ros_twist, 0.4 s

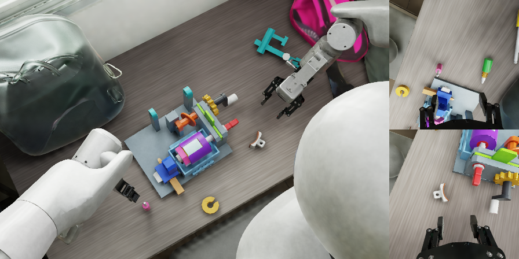R 325 -195 111, -6 60 -80, 94 31 16, 44. L 324 231 184, 0 0 -100, 88 48 0, 68. Camera 52 198 1220, 27 -16 -95, -51 -86 0

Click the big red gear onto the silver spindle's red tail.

right_twist: {linear: {x: -0.072, y: -0.102, z: -0.011}, angular: {x: -0.64, y: -0.28, z: 0.20}}
right_gripper: {position: 0.044}
left_twist: {linear: {x: 0.000, y: 0.000, z: 0.000}, angular: {x: 0.00, y: 0.00, z: 0.00}}
left_gripper: {position: 0.068}
